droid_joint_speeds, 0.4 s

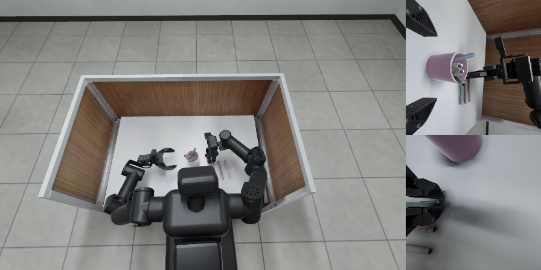R joints -54 -24 69 -66 -139 63 -75, 389 -101 20, -15 1 -99, 21 -98 -5, 16. L joints -3 41 -19 -85 21 -10 -65, 384 137 100, 16 -94 -31, -99 -17 0, 108. Camera -116 -19 1400, 46 -1 -89, -2 -100 0

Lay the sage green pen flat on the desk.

[-0.05, -0.02, 0.09, -0.01, -0.02, -0.04, 0.05, 1.00, 0.00, -0.01, 0.00, 0.01, 0.00, -0.01, 0.00, 0.00]
